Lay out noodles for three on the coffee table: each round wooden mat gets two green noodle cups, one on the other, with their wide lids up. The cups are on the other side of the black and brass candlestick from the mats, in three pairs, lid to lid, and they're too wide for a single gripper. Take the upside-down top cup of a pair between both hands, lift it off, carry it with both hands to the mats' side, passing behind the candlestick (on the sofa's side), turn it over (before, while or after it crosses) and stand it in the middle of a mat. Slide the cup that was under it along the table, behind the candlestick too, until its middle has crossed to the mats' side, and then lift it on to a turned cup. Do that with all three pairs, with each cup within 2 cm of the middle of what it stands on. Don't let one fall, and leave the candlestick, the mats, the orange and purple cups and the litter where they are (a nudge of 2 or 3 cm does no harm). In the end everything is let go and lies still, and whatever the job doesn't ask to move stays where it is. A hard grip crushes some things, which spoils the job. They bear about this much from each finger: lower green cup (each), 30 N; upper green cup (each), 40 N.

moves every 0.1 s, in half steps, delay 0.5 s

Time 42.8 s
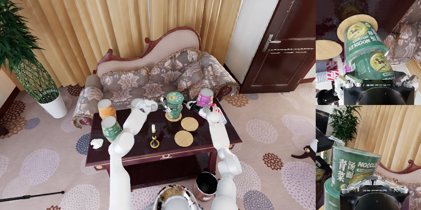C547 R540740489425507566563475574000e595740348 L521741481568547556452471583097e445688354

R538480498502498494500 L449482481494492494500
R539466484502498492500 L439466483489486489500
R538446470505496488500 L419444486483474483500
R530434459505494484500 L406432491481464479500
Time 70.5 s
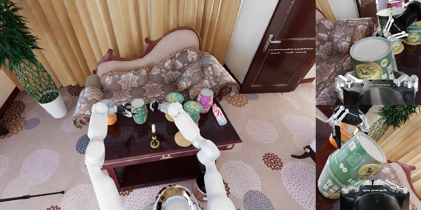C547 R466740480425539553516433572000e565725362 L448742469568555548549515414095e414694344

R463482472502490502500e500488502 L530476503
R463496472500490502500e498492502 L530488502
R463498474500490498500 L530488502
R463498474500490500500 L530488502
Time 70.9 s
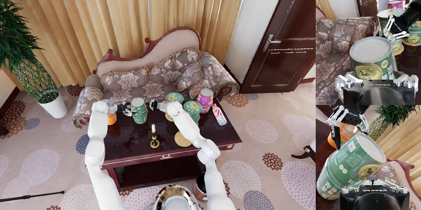C547 R466735480426540554517433573000e566724362 L448738469568556548549514414095e414693344

R463498472500490500500 L530488502
R463498472500492500500 L528488501
R463498472500492500500 L528488501
R463498472500490500500 L528488501
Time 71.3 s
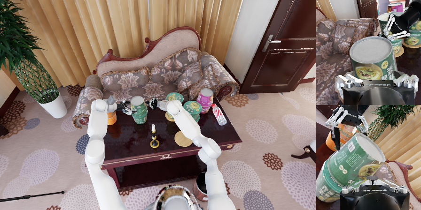C547 R466733480426539554517433572000e567722362 L448736469568556548549515414096e415692344

R463498472500490500500 L530488502
R463498474500490500500 L530488502
R463500474500490500500 L528488501
R476482467500490502500 L534470496508508502500
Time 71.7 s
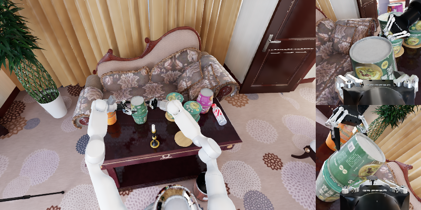C547 R466733480426539554517433572000e567721362 L448736469568556548549515414096e415692344

R490464459502490504500 L541452488514514507500
R505458448502488506500 L555442481521522511500
R513468441502488506500 L563452477523528515500
R525480433502488506500 L574464468527532519500
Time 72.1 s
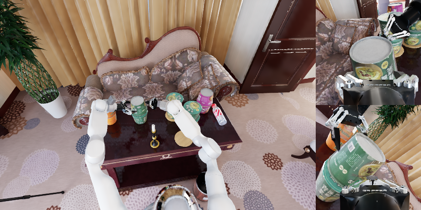C547 R466732480425539554517433572000e569721362 L448736469568556548548515414096e413690343

R532484427502488508500 L580468464533536524500
R534492424502488508500 L586476456533538524500
R538496424504490508500 L588482454533538524500
R538500424503490510500 L589488450533540524500
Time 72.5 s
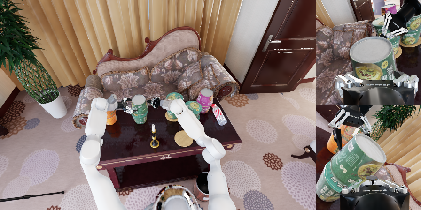C547 R472726475423537553517433572000e576723360 L453728467568556547537529412096e410685340

R538502426503490510500 L589490448531540524500
R540504430503490510500 L591494448531540526500
R541504432503490512500 L591498448531540526500
R541504436503490514500 L591502446529540523500
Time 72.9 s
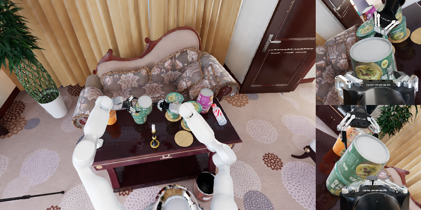C547 R484724465420532551518433572000e591730354 L464723461567558546510554417096e406678336

R541506438503490512500 L591506446529540523500
R543506444503490512500 L591508446529540525500
R545506446503492514500 L593510445529542525500
R547506450503492514500 L593514443529542525500
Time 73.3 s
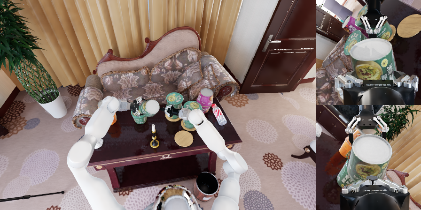C547 R496727454416526548521433572000e605736344 L477721453567561543478571433096e405672333

R546506454503492514500 L591516442527542525500e512496509
R546504460503492512500 L589518442527542525500e513500511
R548504464501492512500 L587522446527542523500
R548504470501492514500 L585528446525540525500
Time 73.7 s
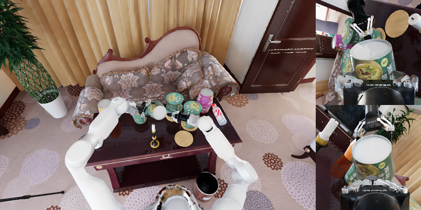C547 R507730444412519545523435572000e615741334 L490721446566564541451577460096e406668331

R549502478501492514500 L585528446527540525500
R551506485501492512500 L583534444527542525500
R553508489501492512500 L577542442527542525500
R552512493499492512500 L571554441527540525500
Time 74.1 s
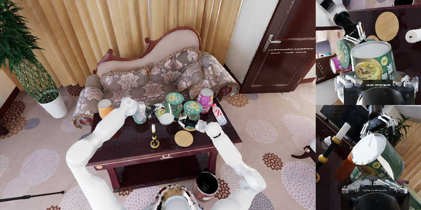C547 R519735437409512541524437573000e622743324 L504721438564567538430571492096e408666332

R550516495499492510500e490520494 L565562441527540525500
R548522494500494508500e488522497 L559574447527538527500e535482512
R544522494500494508500 L552576453527536527500e543474512
R540528494498494504500 L546586460528532531500
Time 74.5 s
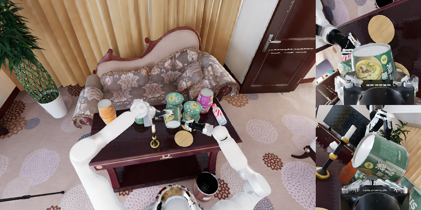C547 R529740433407506535525439576000e625744319 L518724431561570538421555527096e412664334

R538532496498496500500 L544590470530528534500
R532538498498498498500 L541592482530520532500
R526540495496500496500e492514498 L538590492529516529500
R514544493496498494500e488520495 L530582496521510523500e555516531
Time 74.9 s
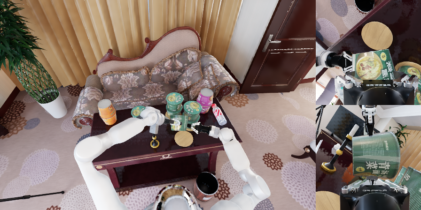C547 R541747432405504531524442578000e624746318 L529735423558572538424531557096e418663337

R504544492 L524570501515506515500
R490540492 L516548503508504506500
R485536489 L510534501
R480520491 L508512502e494526510
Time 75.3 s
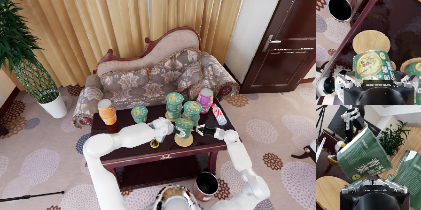C547 R550756433406507532523444580000e624748318 L536751420547575546430500572096e427662341

R482510491 L510502502e492522508
R482504491 L512494503
R482502491 L512492503
R483502489 L510492502
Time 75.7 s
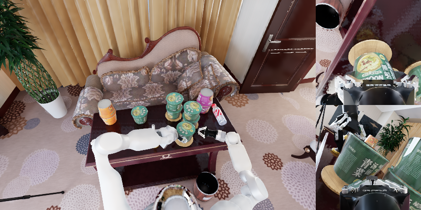C547 R553763433406509532522444580000e622750317 L537763420543576550433490573096e433665345

R483502489 L510492502
R482502491 L510492502
R482502491 L510492502
R482502491 L510494502
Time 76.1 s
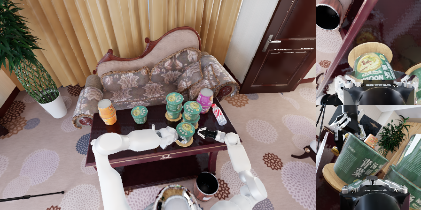C547 R553764433406509532522444580000e622751317 L537764420542576549433490573096e432668346

R482504491 L510496502
R482516491 L510506502
R483526489 L512516503e492534510
R488520493 L506516498e486536509
R492508498 L502508494
R496502502 L500500492500500498507
R502500504e490508505 L498504492500500498507
R513500511500500498500e487506511 L487502483500500498505
R523498519 L471500477e463508488
R529488513498504498500 L462480468500504502500e453490476
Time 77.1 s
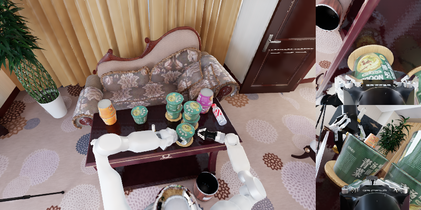C547 R553767433405508531521444580000e620752319 L537767419543575550433490573097e430672347

R528480505496506496500 L460460466500506502500
R530466496496508492500 L457424476504508502500
R528460491497510490500 L457404486506508504500
R519454489497510490500 L459382512510506502500e473426445
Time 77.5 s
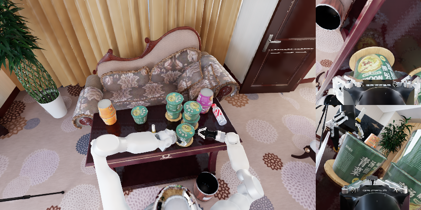C547 R556767435405510531521444580000e620751320 L534767416544575550433491573102e426671345

R509454488495508490500 L464378530510504501500e485424445
R499454490495506490500 L447386549510500501500
R494456494497506490500 L437394561510498499500
R482460497499506490500 L419408566510496497500e478462451
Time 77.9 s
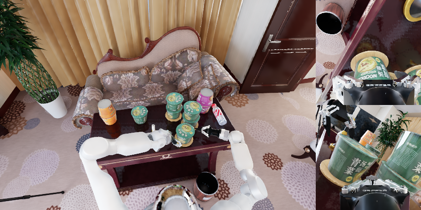C547 R563759436409515538525446581000e625747316 L525751412545575549437488577102e417663336

R476462501499506490500 L409418568510494495500e480462451
R466470500496504492500 L392432569510492497500
R460476500496504492500 L388444569508492496500
R452486500496504492500 L381462562506492496500
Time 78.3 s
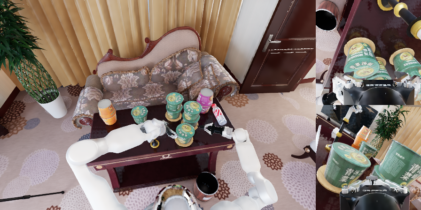C547 R564752435412522542526448581000e630742312 L517731418546572552439484577102e412653327

R448488499497504490500 L375474558508494496500e475498471
R446492499497504490500 L369500550506494498500e475502473
R442494499498504492500 L366520545506494502500
R440500499496504492500 L374546542504494504500
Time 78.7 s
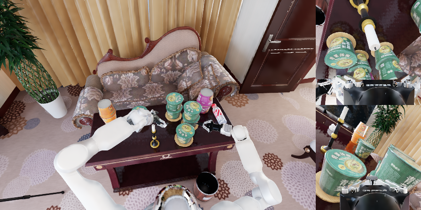C547 R559746436416528546527449581000e632739312 L498717430547567557436482575102e407649319

R440502499496502492500 L380564538504494504500
R446500501498502494500 L400584539502496504500
R452504502498502494500 L410596544502496506500
R460506500498500494500 L434596541502496506500
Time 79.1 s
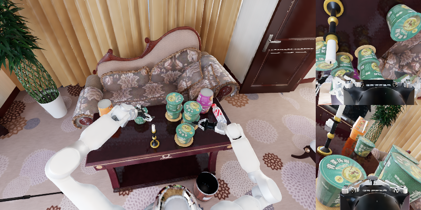C547 R550744437420535549528449581000e631739314 L474716440546564561434479572102e401652314

R466502500498500496500 L448588537500496504500
R476502501 L462568532500496504500
R478502499500500498500 L471554527
R486504499 L485526515
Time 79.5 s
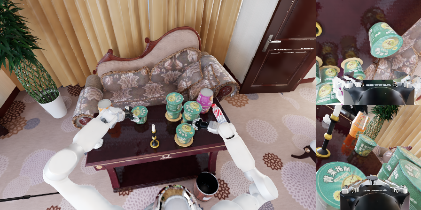C547 R541745438424540551528450582000e629739317 L454730447543564564433475570102e397659316

R490502498 L492512506
R496502500 L498502504
R496500500 L498500504
R496500498
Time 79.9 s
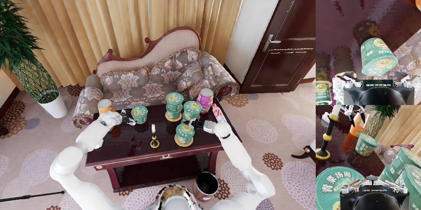C547 R536745438425542551528450582000e627740319 L446745453540565565432473569102e397665321

R496502498
hold
hold
hold
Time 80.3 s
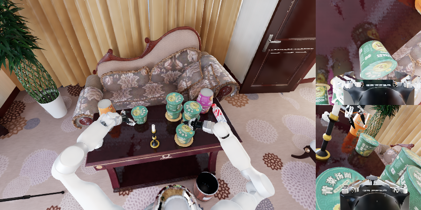C547 R536745438425542551528450582000e627740320 L445746454540565565432473568102e398666323

hold
R496500502 L496522510
R492500502 L493542520
R486502503498502498500 L487572527
R486504505498504496500 L484582535
R480502505 L488584537
R482502505500502498500 L492576538
R478504509 L512540537
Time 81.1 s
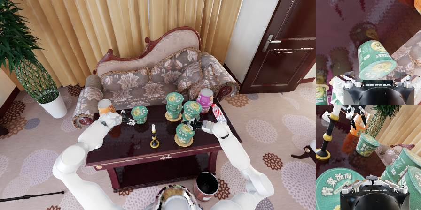C547 R535746438425543551527450582000e627740320 L445750456540565565432473569102e399669325

R471502511 L526512535
R465506514498500498500 L541492530500504500500
R465508520 L539496520500508500500
R454512532496504494500 L551500513498516502500
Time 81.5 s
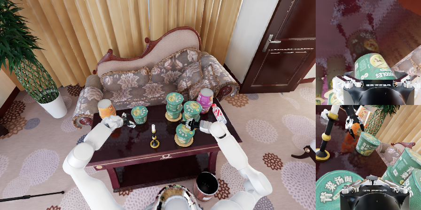C547 R531747439427545552528450582000e624741323 L444767463540565565433473569102e404678334

R448518543493506490500 L570498509498524502500
R441518549493506488500 L584496504500532502500
R449520554491508486500 L578498498500534504500
R459528550489510483500 L573498492498534506500
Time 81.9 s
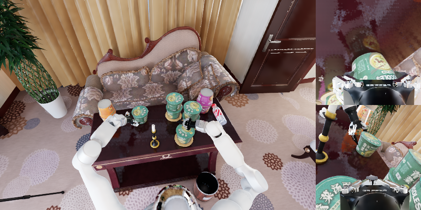C547 R525748441428546552527450582000e620741328 L450767468541565564434472570102e410682340

R466532546489510483500 L573496488498534506500
R480544539489510485500 L567496485498534506500
R492552534489510485500 L565498483498532506500
R509552522491510488500 L551496489500524504500
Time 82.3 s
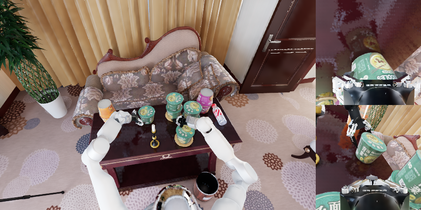C547 R514753451435555552527453584000e610740338 L466768468552567553452472583102e419685345

R513544515492506492500 L539496490500518504500
R512524509496504496500 L516498495500510502500
R506508504 L506498500
hold
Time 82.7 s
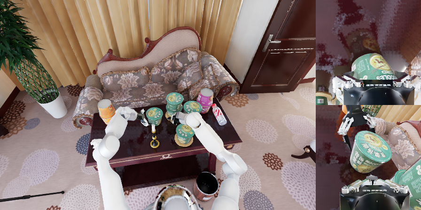C547 R510761459446566552528456585000e601737347 L480768464561570537475473593102e429689350

hold
hold
hold
hold
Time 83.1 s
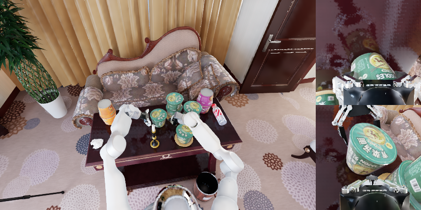C547 R511767460450570551529458586000e598736348 L485768463563571532483472595102e435692353

hold
R488500501
R476500503502498502500
R468498500 L510500499500500500491
R472500497 L520500495500500500491
R472498493 L530500494498500500493
R463496488 L537500488
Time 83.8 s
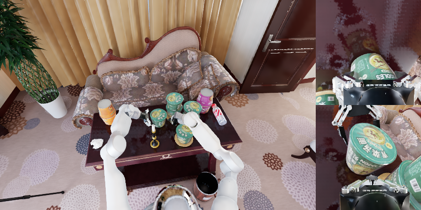C547 R511767461450569552529458586000e597737349 L485768463563571531484473595102e435692353

R465472486 L539478488496504500500
R463450482502494504500 L539454484494506498500
R476422465508490504500 L548428470494508498507
R491410445512484503500 L560418453496510496500
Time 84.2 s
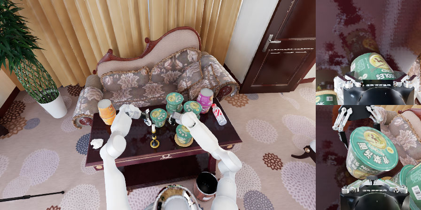C547 R508767462451569553531457585000e596737350 L486767463562572533482472594097e435691353

R514404427514480503500 L582412432496512496500e469418472
R528404415514480503500 L592414421496512496500e470418466
R552408421514482503500 L616414422498508496500
R564414429512484503500 L624420426498504496500
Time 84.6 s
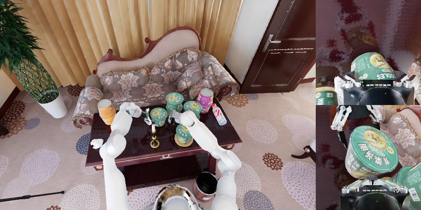C547 R508761460452569554531455584000e598735349 L487761462560574531482475595097e434685351

R574430430510486502500 L632432421498500496500
R576440428508486502500 L632442415498496496500
R576460422504486502500e576474418 L633456403498492496500
R574470418504486502500e573472410 L631464398498490496500
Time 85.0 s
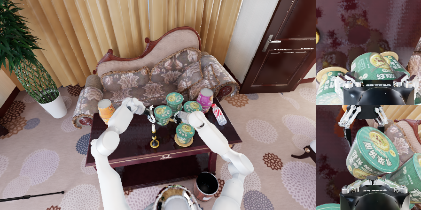C547 R519744449448564557524448582000e612731341 L498744451560574528485476596097e430670346

R564492419500488500500 L619482400498492496500
R554506423498490500500 L607496405498494496500e502488492
R529528439498490500500 L582518424498496498500e502506504
R512540455498492500500 L565530443498500498500
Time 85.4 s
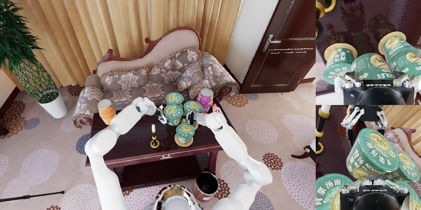C547 R540731438445560558521443579000e627726327 L518733439559574533476476594097e430657340

R489540471498492502500 L542534464
R477530481498492502500 L531526476
R473514487500492504500 L525510483500504496500
R473504485500492504500 L525502483500504496500
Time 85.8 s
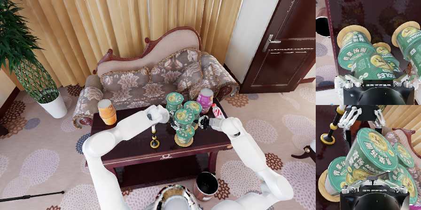C547 R556732426444560557518442579000e638722312 L535732425555574539467476591097e430652337

R473498485500492502500 L525496481500506496500
R473494485500492502500 L525494483498506496500
R473494485500492502500 L523494483498506496500
R473494487500492504500 L523494483500504496500
